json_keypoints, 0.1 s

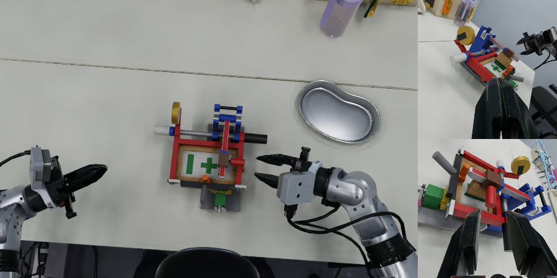R 260 -82 134, 28 88 -39, 86 -5 52, 26. L 239 201 141, 46 -89 -2, -76 -41 51, 0. Camera 68 2 925, 29 1 -96, 5 -100 0
{"right": {"points": [226.1, -187.6, 180.1, 240.1, -81.1, 122.0, 279.3, -83.2, 145.7]}, "left": {"points": [183.5, 306.9, 142.7, 231.7, 196.6, 145.7, 246.9, 204.7, 135.6]}}

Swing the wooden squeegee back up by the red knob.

{"right": {"points": [226.7, -185.8, 180.6, 240.1, -79.6, 121.6, 280.3, -81.6, 145.9]}, "left": {"points": [183.6, 306.7, 142.6, 231.7, 196.4, 145.7, 246.9, 204.6, 135.6]}}
